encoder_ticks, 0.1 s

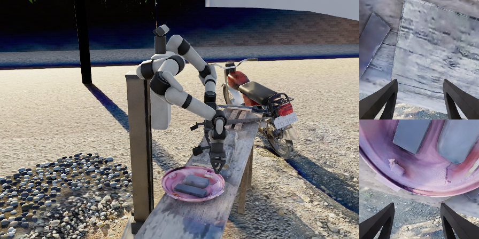R joints -16 86 -32 -108 -99 -59 -5, 347 -410 131, 0 1 -100, -12 99 1, 55. L joints -48 14 -87 -104 -46 5 -77, 310 -115 130, -1 0 -100, -12 99 0, 54. Torso joints 709. Base. Camera 328 -1726 845, -11 93 -34, 99 11 0
1870,3024,1685,818,916,1371,1991,55,1505,2209,1054,868,1524,2106,1172,54,709,0,0,2048

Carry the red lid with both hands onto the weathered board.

1870,3024,1685,818,916,1372,1991,55,1505,2209,1054,868,1524,2106,1172,53,709,-5,-9,2043
